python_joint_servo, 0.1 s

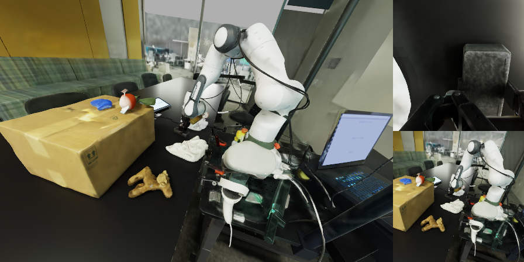R joints -38 47 5 -125 -13 180 -7, 463 -262 27, 12 -4 -99, 26 97 0, 51. Camera 199 564 576, 16 -84 -52, -95 -27 15
arm.servo_j([-0.664, 0.820, 0.096, -2.184, -0.233, 3.137, -0.114])
arm.gripper.move(0.051)

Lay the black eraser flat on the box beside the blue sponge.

arm.servo_j([-0.679, 0.683, 0.133, -2.254, -0.227, 3.066, -0.102])
arm.gripper.move(0.010)
